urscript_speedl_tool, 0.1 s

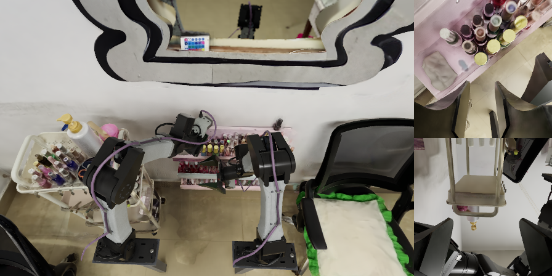R -18 854 387, -92 40 0, 2 4 -100, 87. L -36 823 499, 46 72 51, 74 0 -67, 33. Camera 950, 0 83 55, 100 0 0

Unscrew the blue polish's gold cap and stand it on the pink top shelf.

speedl(in_tool([-0.006, 0.000, 0.000, 0.00, 0.00, 0.00]), a=5) # right
rq_move(0) # right
speedl(in_tool([0.000, 0.000, 0.000, 0.00, 0.00, 0.00]), a=5) # left
rq_move(160) # left
